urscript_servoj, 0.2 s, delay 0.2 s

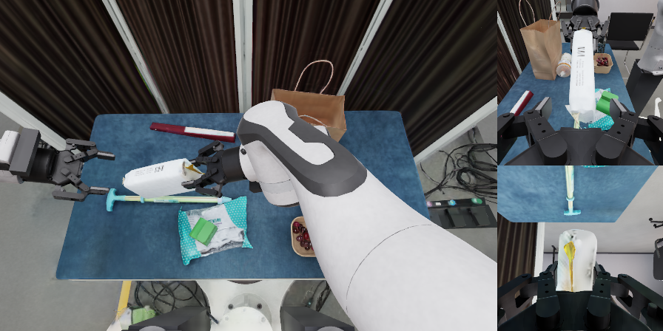R joints -2 -5 27 -139 87 123 7, 420 116 284, -1 90 -44, -100 -1 0, 40. L joints 3 1 32 -129 -49 85 95, 420 309 292, 4 -89 -46, -100 -4 -1, 75. Camera 182 -27 874, 40 1 -91, 0 -100 -1
servoj([-0.0413, -0.0879, 0.4653, -2.4311, 1.5266, 2.1402, 0.1214]) # right
rq_move(134) # right
servoj([0.0588, 0.0137, 0.5605, -2.2512, -0.8501, 1.4893, 1.6667]) # left
rq_move(29) # left

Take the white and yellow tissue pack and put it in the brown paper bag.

servoj([-0.0406, -0.0879, 0.4639, -2.4312, 1.5266, 2.1402, 0.1214]) # right
rq_move(253) # right
servoj([0.0666, 0.0366, 0.5664, -2.2076, -0.8278, 1.4387, 1.6678]) # left
rq_move(30) # left
